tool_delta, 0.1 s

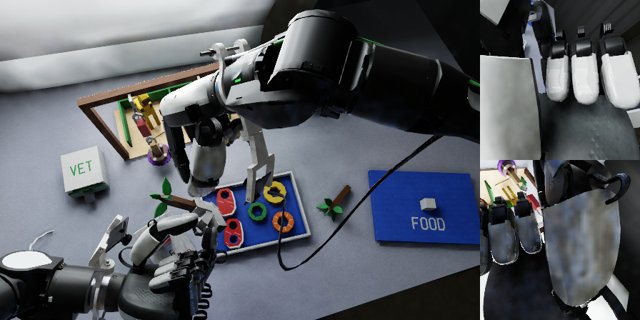R -64 428 136, -38 63 -68, 45 -52 -73, 14, tips 24 92 78, 27 55 85, 23 74 8, 41 72 -2, 58 70 -13. L -52 452 87, 55 3 83, 80 25 -54, 13, tips 35 -91 68, 36 -55 75, 15 -76 6, 30 -74 -6, 46 -72 -18. Camera 636, 0 93 37, 100 0 0

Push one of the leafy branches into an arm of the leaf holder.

R500499502499500499502t500499500i500500500 L507505498498502499487t500500500i500500500
